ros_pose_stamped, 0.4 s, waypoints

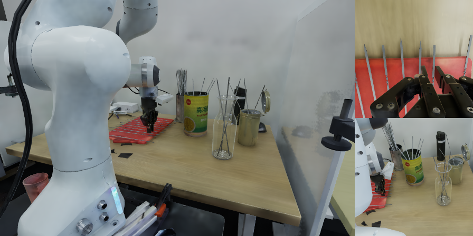R 490 177 45, -3 -3 -100, -100 -9 3, 20. Camera -218 -335 386, 85 43 -31, 45 -89 0
pose: {position: {x: 0.4901, y: 0.1774, z: 0.0449}, orientation: {x: 0.739, y: -0.674, z: 0.000, w: 0.021}}
gripper: {position: 0.0202}

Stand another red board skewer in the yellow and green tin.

pose: {position: {x: 0.5045, y: 0.1834, z: 0.0372}, orientation: {x: 0.739, y: -0.674, z: -0.001, w: 0.002}}
